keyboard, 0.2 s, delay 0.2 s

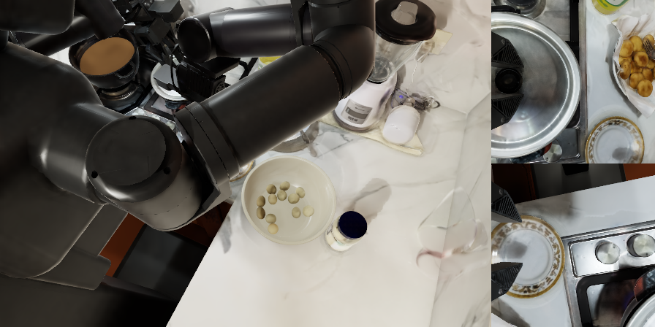R -99 736 432, 0 100 0, 57 0 82, 46. L -200 709 668, 36 93 -11, -42 6 -91, 30. Camera 870, -1 90 44, 100 1 0

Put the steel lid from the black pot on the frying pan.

R> x1 L> f3 s1 x30
